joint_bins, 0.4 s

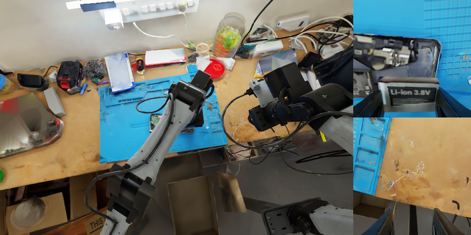R joints 13 91 74 -60 0 0, 325 -236 136, 24 6 -97, 22 -98 0, 39. L joints -42 148 142 -81 1 -34, 377 -28 47, 3 -4 -100, -13 -99 4, 50. Camera 185 49 712, 31 -7 -95, -21 -98 0

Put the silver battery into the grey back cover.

128 128 128 128 128 128 100 128 128 122 131 128 129 113
